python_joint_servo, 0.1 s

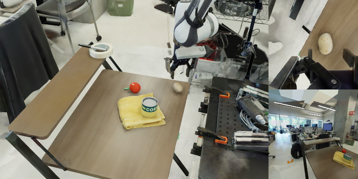R joints -11 33 -9 -129 14 161 26, 486 -198 81, -1 1 -100, 85 53 0, 68. Camera 326 907 812, 26 -76 -59, -95 -32 0
arm.servo_j([-0.200, 0.571, -0.161, -2.246, 0.236, 2.806, 0.455])
arm.gripper.move(0.068)

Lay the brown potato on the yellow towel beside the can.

arm.servo_j([-0.207, 0.588, -0.155, -2.236, 0.242, 2.824, 0.452])
arm.gripper.move(0.067)
